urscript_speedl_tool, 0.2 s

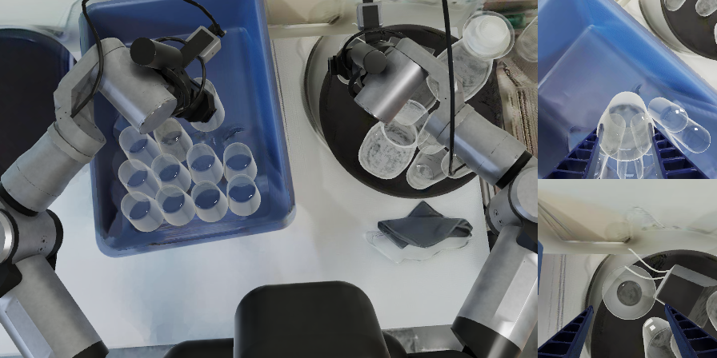R 176 1115 488, -7 82 57, 99 1 11, 80. L -121 1024 371, 26 92 31, 77 0 -63, 52. Camera 1269, 0 98 21, 100 0 0

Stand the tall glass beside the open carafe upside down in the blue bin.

speedl(in_tool([0.001, 0.002, -0.003, 0.00, 0.00, 0.00]), a=5) # right
rq_move(58) # right
speedl(in_tool([-0.001, -0.002, -0.004, -0.01, 0.02, -0.01]), a=5) # left
rq_move(230) # left
